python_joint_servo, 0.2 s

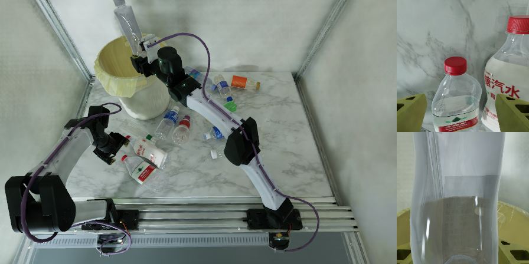R joints 46 141 142 -1 1 1, 514 186 346, 73 68 -2, 68 -73 -1, 50. L joints 3 76 52 -58 5 -54, 241 295 95, 14 -9 -99, 81 -56 16, 59. Camera -110 -9 851, 51 -1 -86, -1 -100 1
right.servo_j([0.805, 2.463, 2.474, -0.025, 0.015, 0.015])
right.gripper.move(0.050)
left.servo_j([0.048, 1.332, 0.915, -1.010, 0.087, -0.950])
left.gripper.move(0.059)

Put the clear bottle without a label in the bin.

right.servo_j([0.806, 2.441, 2.457, -0.003, 0.017, 0.016])
right.gripper.move(0.010)
